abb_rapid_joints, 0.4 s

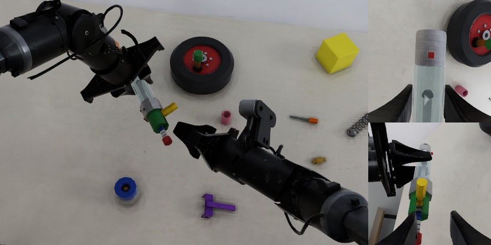R joints 30 92 -32 -41 -41 87, 298 -29 165, 52 79 -34, 21 -50 -84, 35. L joints -23 108 -82 -9 45 -55, 401 80 147, 31 -27 -91, 53 -75 40, 30. Camera 10 -61 722, 48 7 -87, 14 -99 0
T_ROB_R: MoveAbsJ [30.4,91.8,-31.6,-41.4,-41.1,87.3], vmax, fine, tool0;
T_ROB_R: g_MoveTo 34.7;
T_ROB_L: MoveAbsJ [-23.0,108.4,-82.0,-9.5,45.0,-55.2], vmax, fine, tool0;
T_ROB_L: g_MoveTo 30.0;

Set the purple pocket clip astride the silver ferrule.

T_ROB_R: MoveAbsJ [29.5,92.1,-33.7,-24.0,-24.2,49.1], vmax, fine, tool0;
T_ROB_R: g_MoveTo 34.6;
T_ROB_L: g_MoveTo 0.0;
